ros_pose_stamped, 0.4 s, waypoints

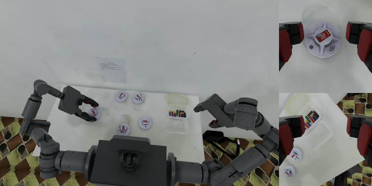R 346 -423 286, 30 0 -95, -65 -73 -21, 106. L 416 345 46, 3 -58 -82, -100 -5 0, 106. Camera -135 -40 1271, 53 4 -85, 9 -100 1
right_pose: {position: {x: 0.3458, y: -0.4225, z: 0.2856}, orientation: {x: -0.919, y: 0.365, z: -0.139, w: 0.057}}
right_gripper: {position: 0.1060}
left_pose: {position: {x: 0.4158, y: 0.3448, z: 0.0464}, orientation: {x: 0.692, y: -0.655, z: 0.220, w: 0.209}}
left_gripper: {position: 0.1060}

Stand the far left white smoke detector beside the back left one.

right_pose: {position: {x: 0.3458, y: -0.4225, z: 0.2856}, orientation: {x: -0.919, y: 0.365, z: -0.140, w: 0.057}}
left_pose: {position: {x: 0.4154, y: 0.3451, z: 0.0387}, orientation: {x: 0.692, y: -0.655, z: 0.219, w: 0.209}}
left_gripper: {position: 0.1059}
